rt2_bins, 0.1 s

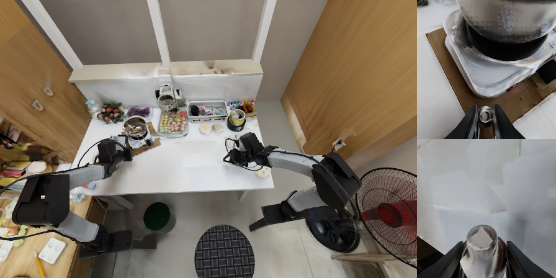R 271 -179 71, 30 59 -75, -12 -76 -65, 39. L 426 330 59, 76 -13 -64, -18 -98 0, 16. Camera -90 -23 861, 54 -8 -84, -15 -99 0

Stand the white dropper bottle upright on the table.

0 127 136 126 130 113 145 165 128 128 128 128 128 128 224
